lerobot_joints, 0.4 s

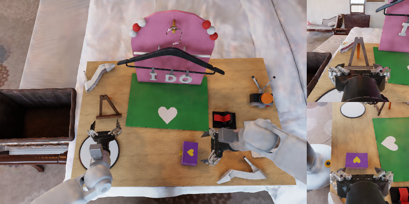R joints 47 33 -99 111 50 -24 -39, 381 -122 171, -1 45 -89, 100 2 0, 100. L joints 72 -32 1 -124 -57 1 -58, 460 307 154, 89 20 -42, 22 -98 0, 101. Camera 167 26 1077, 40 8 -91, 14 -99 -2
{"right_j1.pos": 47.0, "right_j2.pos": 32.6, "right_j3.pos": -98.8, "right_j4.pos": 111.4, "right_j5.pos": 49.8, "right_j6.pos": -23.5, "right_j7.pos": -39.2, "right_grip.pos": 99, "left_j1.pos": 72.2, "left_j2.pos": -32.5, "left_j3.pos": 1.5, "left_j4.pos": -124.5, "left_j5.pos": -57.4, "left_j6.pos": 0.9, "left_j7.pos": -58.0, "left_grip.pos": 100}

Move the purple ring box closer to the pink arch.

{"right_j1.pos": 45.1, "right_j2.pos": 30.8, "right_j3.pos": -99.1, "right_j4.pos": 112.6, "right_j5.pos": 50.0, "right_j6.pos": -21.1, "right_j7.pos": -37.3, "right_grip.pos": 100, "left_j1.pos": 72.2, "left_j2.pos": -32.5, "left_j3.pos": 1.5, "left_j4.pos": -124.5, "left_j5.pos": -57.4, "left_j6.pos": 0.9, "left_j7.pos": -58.0, "left_grip.pos": 100}
